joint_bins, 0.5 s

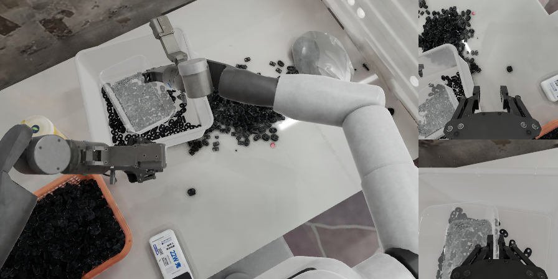R joints 68 22 -85 -68 117 18 -41, 637 -63 108, 63 21 -75, 0 -96 -27, 7. L joints -96 46 100 -98 -41 8 -63, 373 31 248, -15 -59 -80, -85 48 -20, 31. Camera 163 24 1016, 25 -14 -96, -49 -87 0

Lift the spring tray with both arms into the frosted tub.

124 125 125 134 124 125 134 0 120 127 138 128 123 125 132 112
